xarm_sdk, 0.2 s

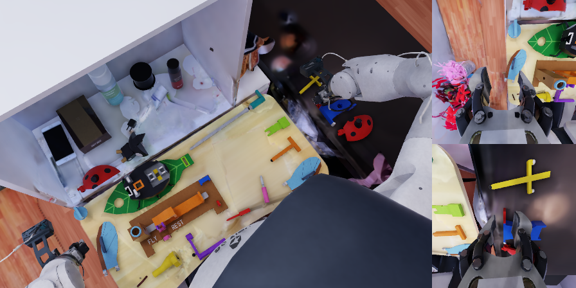R 353 -538 41, 26 -2 -97, -5 -100 1, 34. L 365 351 142, 42 0 -91, 0 -100 0, 59. Camera 131 39 1150, 25 -17 -95, -57 -82 0
right.set_servo_cartesian([353.1, -538.4, 41.5, 179.7, -15.0, -2.5])
right.set_gripper_position(226)
left.set_servo_cartesian([365.2, 351.5, 141.9, 179.9, -25.0, 0.1])
left.set_gripper_position(400)

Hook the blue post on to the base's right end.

right.set_servo_cartesian([354.7, -539.7, 30.8, 180.2, -14.8, -2.8])
right.set_gripper_position(216)
left.set_servo_cartesian([365.1, 351.5, 141.6, 179.9, -25.0, 0.1])
left.set_gripper_position(407)
